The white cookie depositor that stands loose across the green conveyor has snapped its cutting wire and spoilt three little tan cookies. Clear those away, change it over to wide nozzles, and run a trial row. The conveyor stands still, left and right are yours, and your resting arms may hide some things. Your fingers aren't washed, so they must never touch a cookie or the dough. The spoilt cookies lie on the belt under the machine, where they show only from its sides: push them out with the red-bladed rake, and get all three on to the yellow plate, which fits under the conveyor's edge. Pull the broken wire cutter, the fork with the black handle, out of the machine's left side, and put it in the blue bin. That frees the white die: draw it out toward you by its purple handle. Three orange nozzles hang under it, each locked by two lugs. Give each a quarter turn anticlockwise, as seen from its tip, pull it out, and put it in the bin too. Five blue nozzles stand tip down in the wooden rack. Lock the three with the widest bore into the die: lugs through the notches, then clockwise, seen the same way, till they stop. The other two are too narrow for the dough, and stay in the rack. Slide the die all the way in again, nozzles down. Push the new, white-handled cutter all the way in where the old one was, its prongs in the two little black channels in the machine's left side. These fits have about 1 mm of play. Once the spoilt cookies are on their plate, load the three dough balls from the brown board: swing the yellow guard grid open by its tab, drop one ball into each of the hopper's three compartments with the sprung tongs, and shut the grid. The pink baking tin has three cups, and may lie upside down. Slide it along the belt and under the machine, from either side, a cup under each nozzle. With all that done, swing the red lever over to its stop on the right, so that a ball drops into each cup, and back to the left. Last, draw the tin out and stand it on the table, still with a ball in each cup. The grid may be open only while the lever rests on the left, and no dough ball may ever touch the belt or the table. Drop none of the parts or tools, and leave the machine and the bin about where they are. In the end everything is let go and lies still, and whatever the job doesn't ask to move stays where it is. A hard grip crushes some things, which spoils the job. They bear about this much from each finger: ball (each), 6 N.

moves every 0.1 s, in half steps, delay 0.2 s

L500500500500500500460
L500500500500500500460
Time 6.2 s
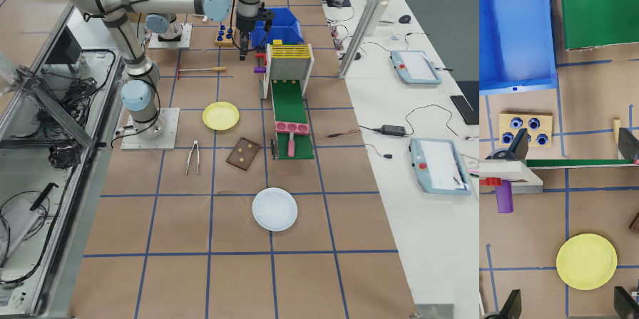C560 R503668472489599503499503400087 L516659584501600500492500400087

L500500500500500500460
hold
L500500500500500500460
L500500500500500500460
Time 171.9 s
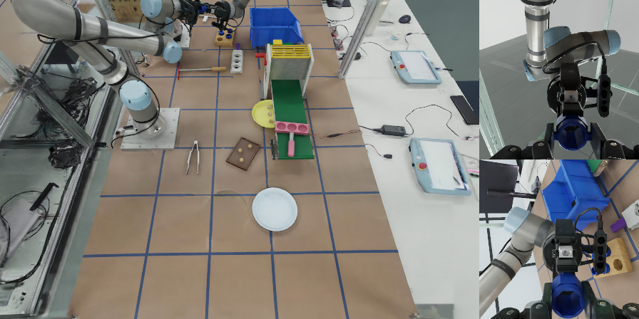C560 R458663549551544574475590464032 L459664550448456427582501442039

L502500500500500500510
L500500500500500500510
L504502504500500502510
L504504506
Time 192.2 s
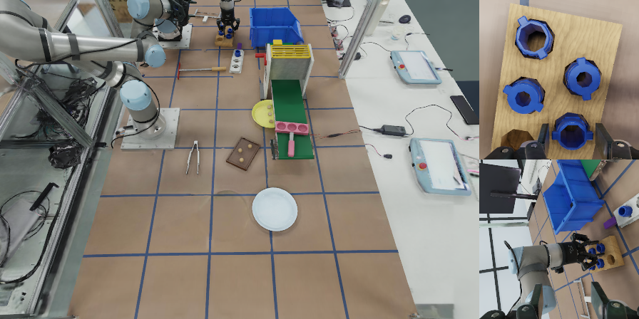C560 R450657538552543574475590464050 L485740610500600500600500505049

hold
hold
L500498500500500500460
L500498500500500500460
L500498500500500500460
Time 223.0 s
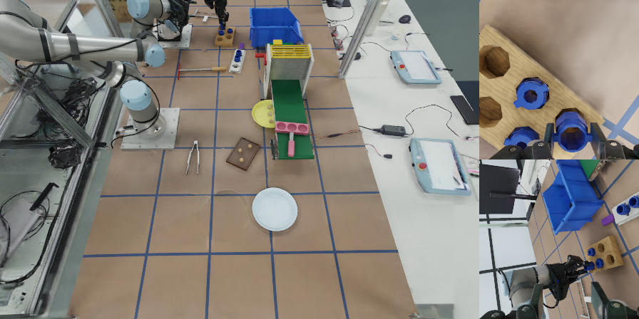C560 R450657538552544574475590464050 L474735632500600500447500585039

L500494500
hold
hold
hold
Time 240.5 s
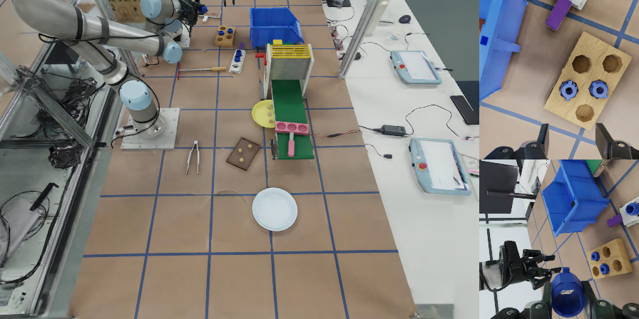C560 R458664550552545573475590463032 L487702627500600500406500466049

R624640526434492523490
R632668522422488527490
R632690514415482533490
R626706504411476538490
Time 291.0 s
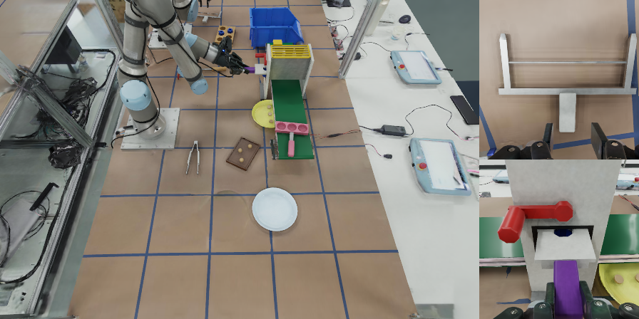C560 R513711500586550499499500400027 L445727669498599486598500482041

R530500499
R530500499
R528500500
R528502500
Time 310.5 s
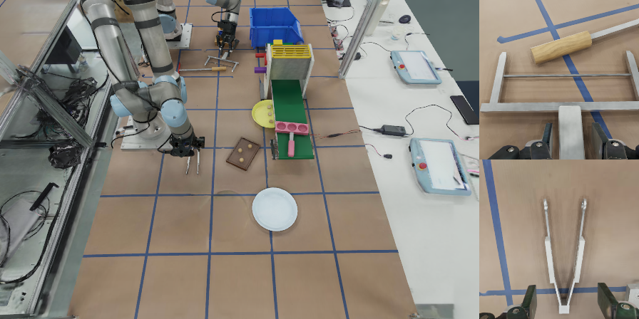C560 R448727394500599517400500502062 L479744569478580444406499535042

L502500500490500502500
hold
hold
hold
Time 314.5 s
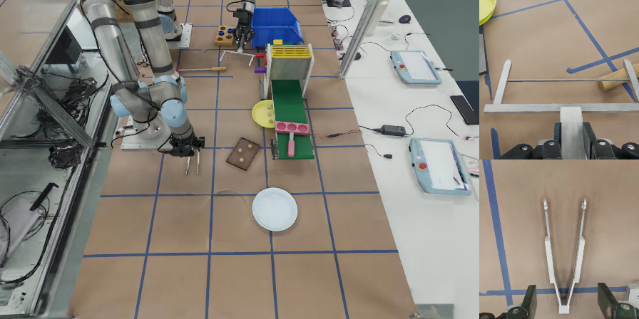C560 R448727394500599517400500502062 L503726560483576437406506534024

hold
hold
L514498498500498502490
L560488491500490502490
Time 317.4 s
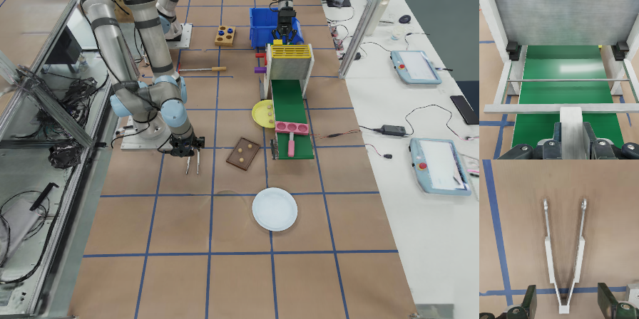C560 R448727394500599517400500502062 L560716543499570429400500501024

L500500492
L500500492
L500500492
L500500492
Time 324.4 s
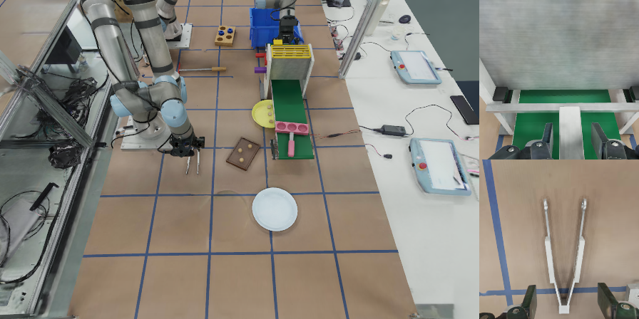C560 R448727394500599517400500502062 L560715523498570429400500502041

L500492506
L500494504
L500496504
L500496502
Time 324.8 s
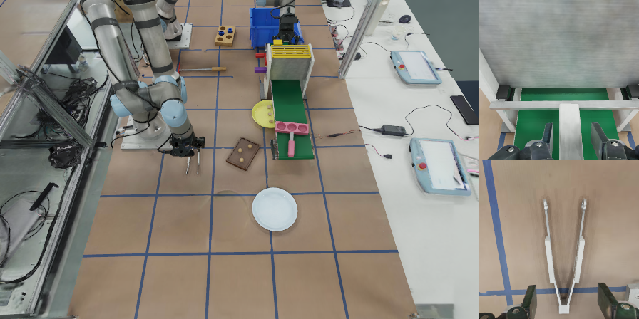C560 R448727394500599517400500502062 L560713525498570429400500502041

hold
hold
L484472484490500500500
L447408453468500501500
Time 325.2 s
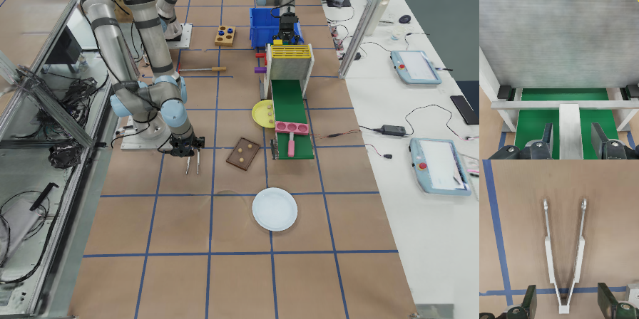C560 R448727394500599517400500502062 L560713525499570429400500502041

L409344428446500501500
L399328424440500501500
L417360441452500501500
L443406463468500501500
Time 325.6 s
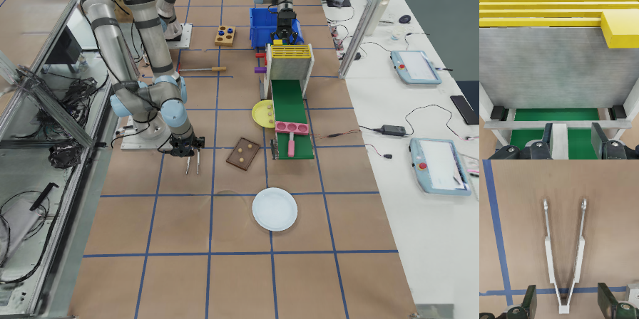C560 R448727394500599517400500502062 L556707522498565424400500502041

L468448481482500500500
L484476490490500500500
L492490494
L498496498
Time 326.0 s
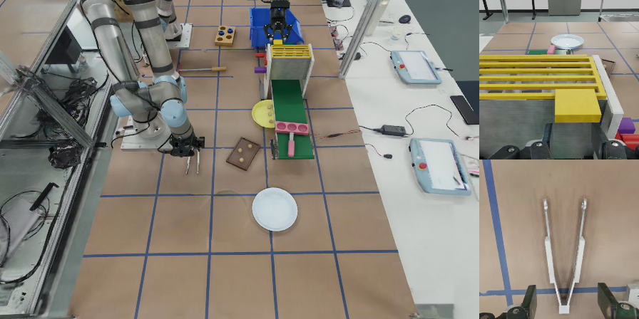C560 R448727394500599517400500502062 L547690515498548412400500502041

hold
hold
L502502500502500500466
L502502500502500500466
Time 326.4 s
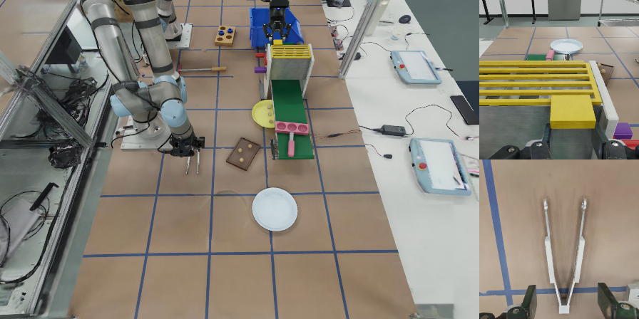C560 R448727394500599517400500502062 L546689514498546411400500502041

L502502500502500500466
hold
L500502500500500500475
L498502498500500500490
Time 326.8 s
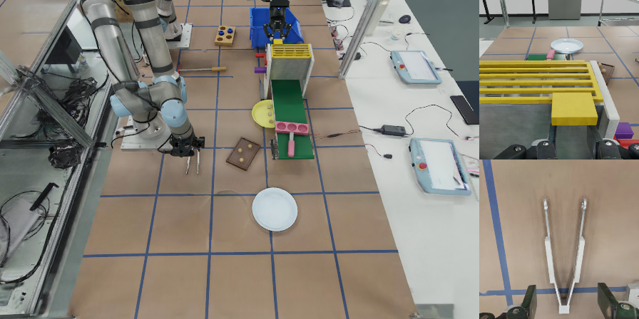C560 R448727394500599517400500502062 L546689515499547412400500502025

hold
hold
L498490498
L498480498
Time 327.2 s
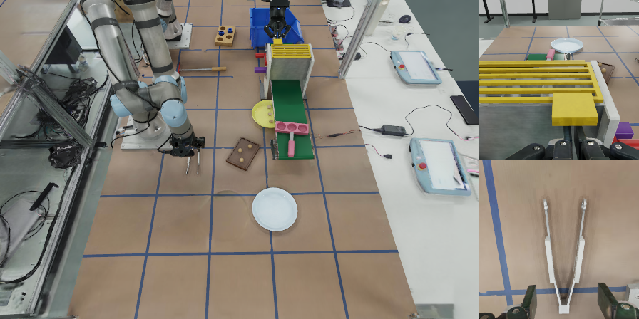C560 R448727394500599517400500502062 L546689515499547412400500502007

L500468498502500500500
L500458498
L502452496504500500500
L500450496
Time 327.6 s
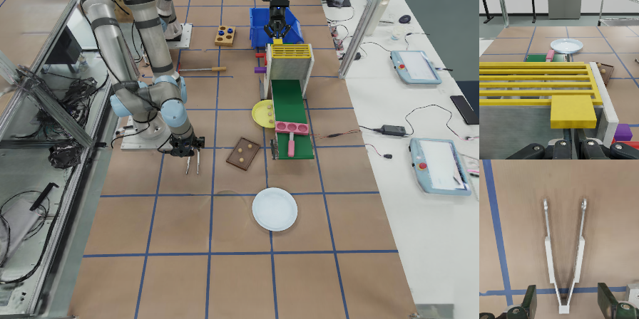C560 R448727394500599517400500502062 L546688514498547412400500502007

L500448494506500500500
L500448492
L500448490506500500500
L500450488
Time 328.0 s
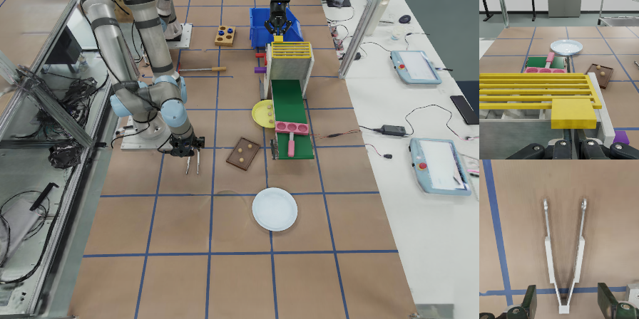C560 R448727394500599517400500502062 L546683514498549413400499502007

L500452484506500498500
L500452482
L500454480506500498500
L500454478
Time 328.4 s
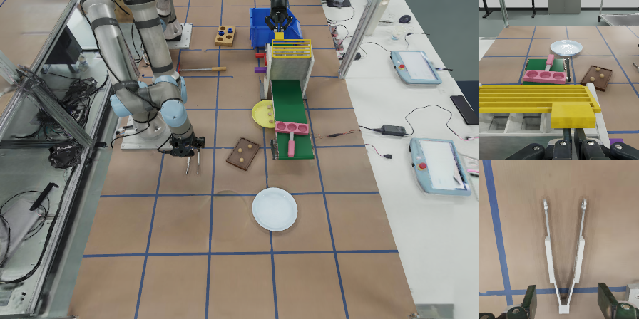C560 R448727394500599517400500502062 L546678512498550414400499502007

L500456474506500500500
L500456472
L499458470506500500500
L499460470
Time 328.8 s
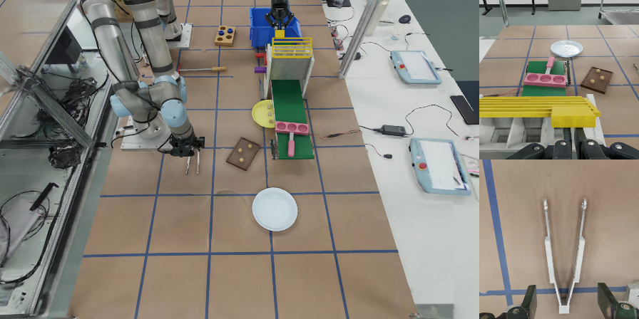C560 R448727394500599517400500502062 L546673510498553415400500502007

L499462468506500500500
L499464466
L499466464506500500500
L499470462
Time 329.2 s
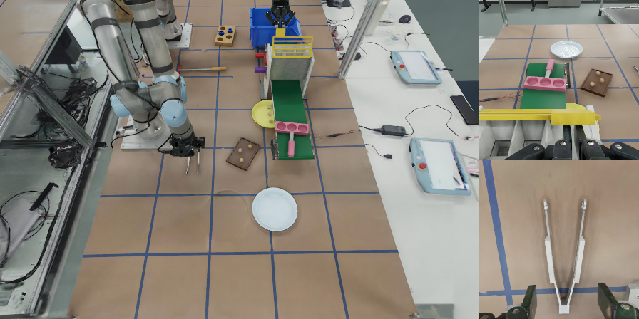C560 R448727394500599517400500502062 L546668506498555416400499502007

L499474460506500500500
L499476460
L499480458506500500500
L501482458
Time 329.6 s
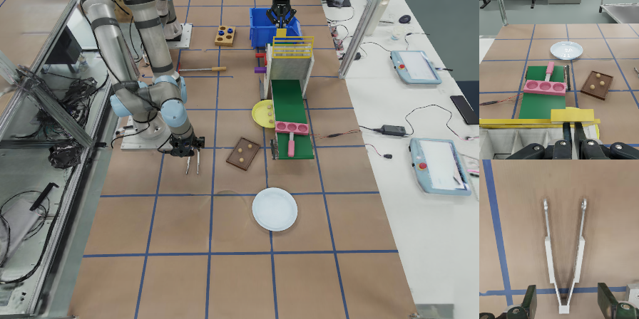C560 R448727394500599517400500502062 L546664501498556418400500502007

L501486468
L501490468
L499492470504500500500
L500492472
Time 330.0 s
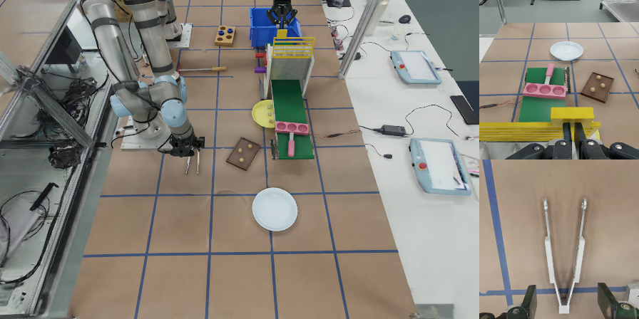C560 R448727394500599517400500502062 L546662496498558419400500502007

L500494472
L502494474504500498500
L502496476
L502496478
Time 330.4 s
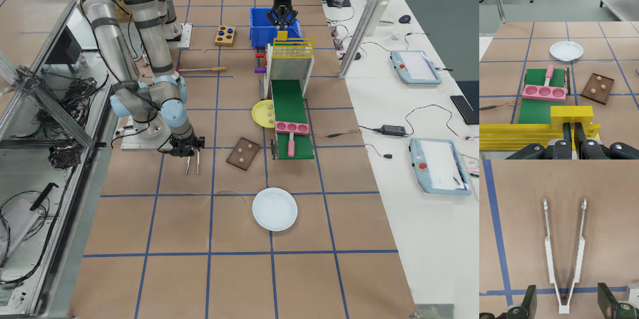C560 R448727394500599517400500502062 L545662493498559419400499502007

L502498478
L500498480502500500500
L500498482
L500498484
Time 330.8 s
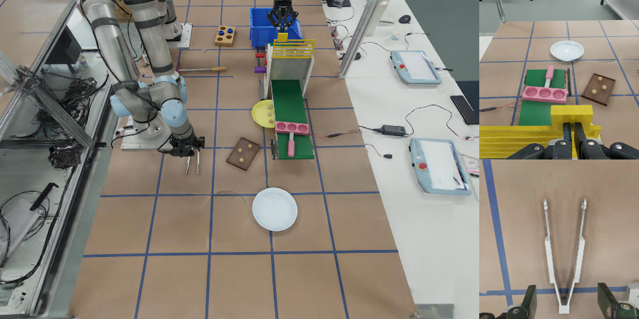C560 R448727394500599517400500502062 L545661490499560420400500502007

L502498486
L502500486
L502500490502500500500
L502500490
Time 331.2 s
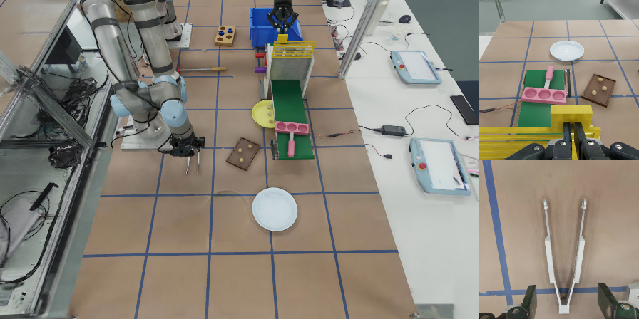C560 R448727394500599517400500502062 L545661488499561421400500502007

L500500492
L500500492
L500500492
L500500492
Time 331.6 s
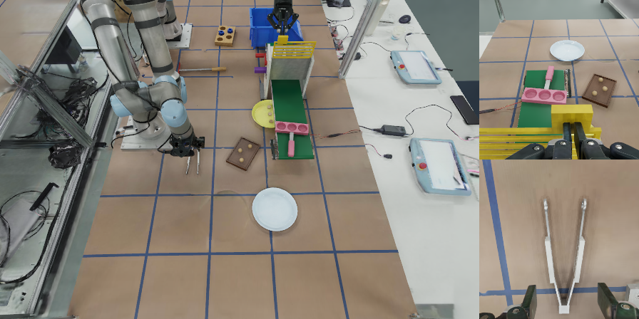C560 R448727394500599517400500502062 L545661487499561421400500502007

L502500492
L502500492
L502500492502500500500
L502500492
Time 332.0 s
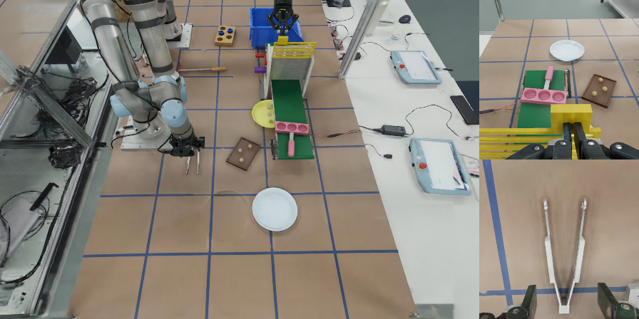C560 R448727394500599517400500502062 L545662486498561421400500502007

L500500492
L500500492
L500500494
L500500496
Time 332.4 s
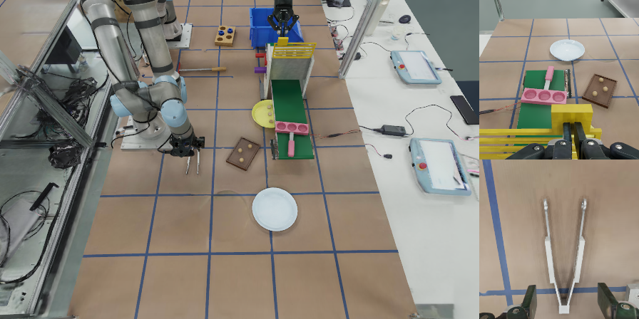C560 R448727394500599517400500502062 L545662485499562421400500502007

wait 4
L508498524502500498500
L525496586508498498500
L539494669514498498500
L542488751518498498500
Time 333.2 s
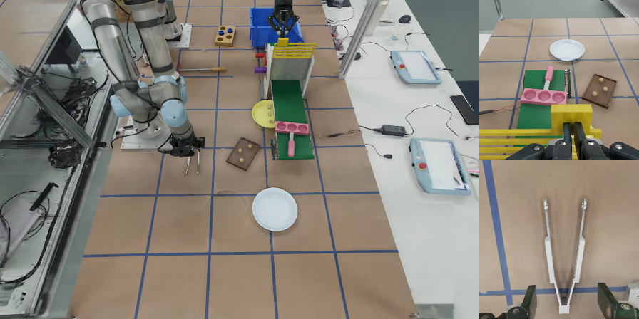C560 R448727394500599517400500502062 L546662485498562422400500502007

L532488717514498500500
L518486744514500500500
L502484736512502502500
L491486704510502502500
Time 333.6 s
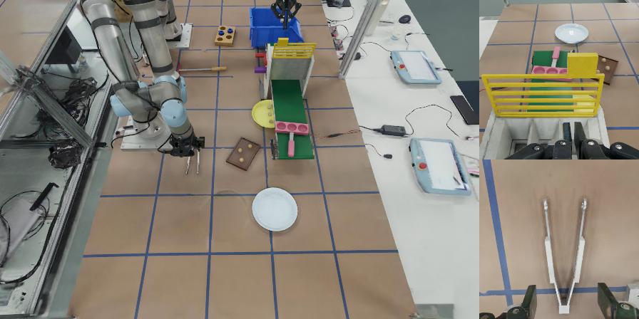C560 R448727394500599517400500502062 L550661505500567425400501501007

L489488650508502502500
L490492592
L493494550
L494496524
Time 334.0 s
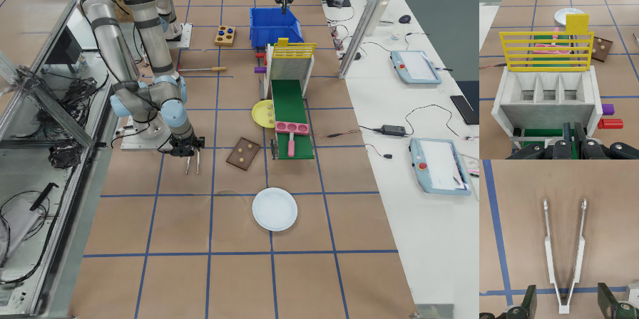C560 R448727394500599517400500502062 L551660532499570429400500502007

L496498512
L498498506
L498498504
hold
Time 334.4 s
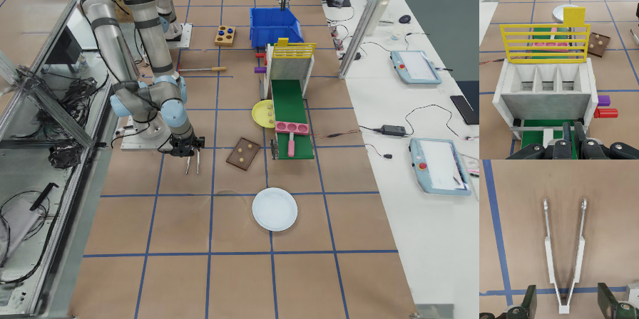C560 R448727394500599517400500502062 L550659536498571430400500502007

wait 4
R500512500
R502540502
R502578506
R500608514
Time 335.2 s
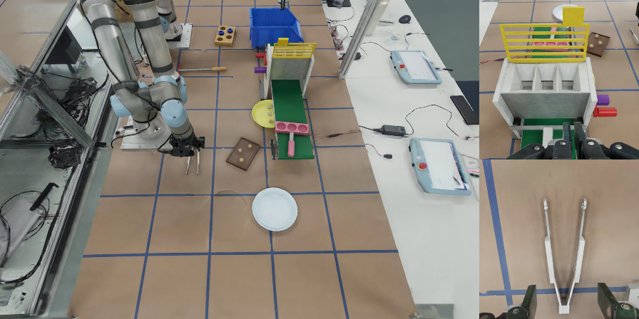C560 R448728394500599517400500502062 L550659537498571430400500502007

R498618522502502500500
R496602524
R496572520
R498544514
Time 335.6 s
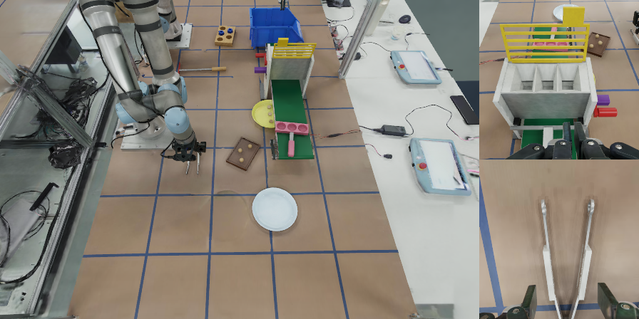C560 R448739395500598517400500502062 L550659537498571430400500502007

R498524508
R500512506
R500506504
hold
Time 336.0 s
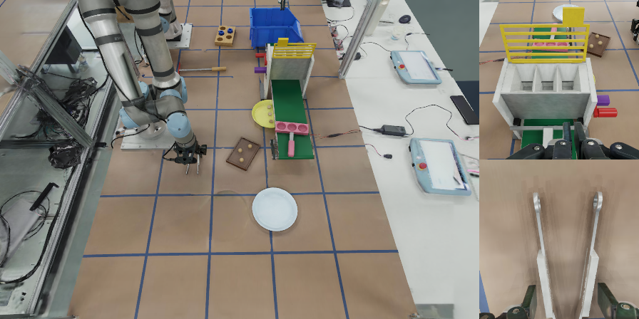C560 R448745397500598518400500503062 L550659537498571430400500502007

hold
hold
hold
hold
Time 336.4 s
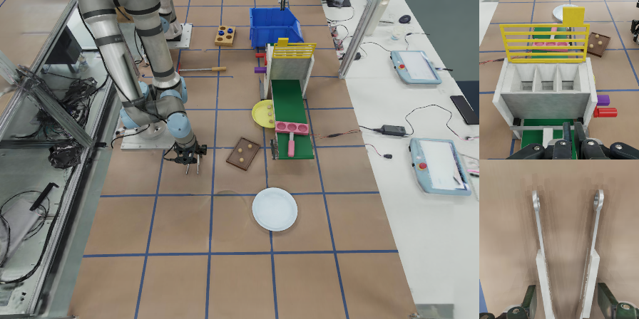C560 R448746397500598518400500503062 L550659537498571430400500502007

R500498498500500500477
R500498498500500500477
R500498498500500500477
hold
R500498498500500500488
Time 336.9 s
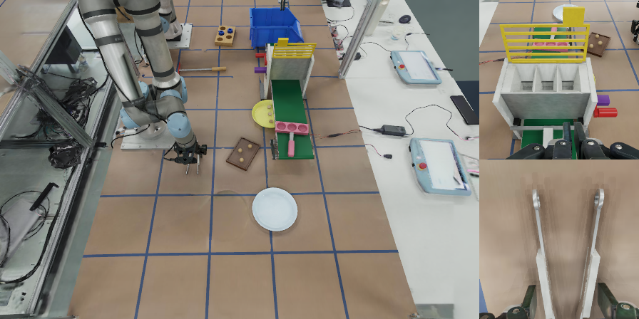C560 R448746397500598518400500503056 L550659537498571430400500502007

hold
R500492500
R500484500
R500478500
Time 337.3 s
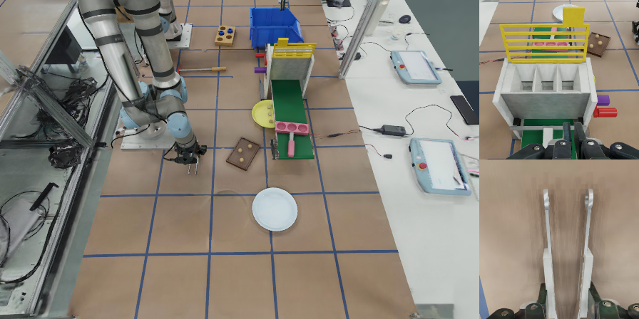C560 R448746397500598518400500503039 L550659537498571430400500502007

R500472500
R500470500
R500468500
R500476500
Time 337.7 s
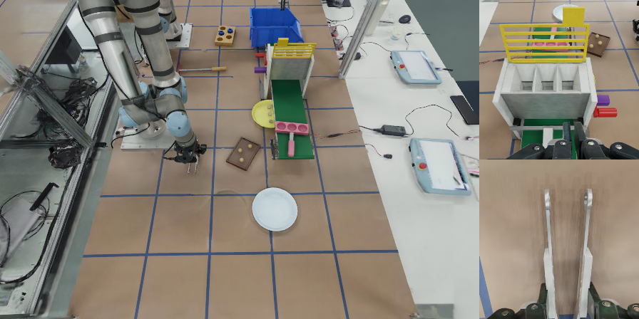C560 R448743397500598518400500503038 L550659537498571430400500502007

R500484500
R500492500
R500496500
hold
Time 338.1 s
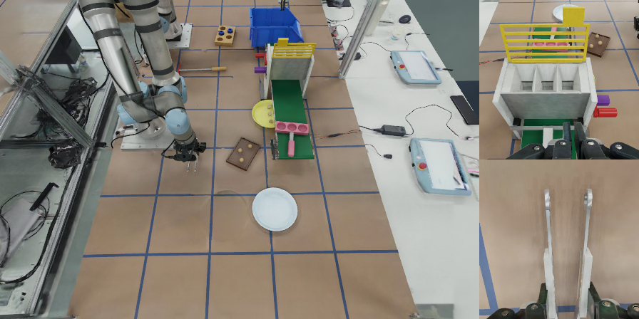C560 R448740397500598518400500503038 L550659537498571430400500502007

hold
hold
hold
R508498502502496500500
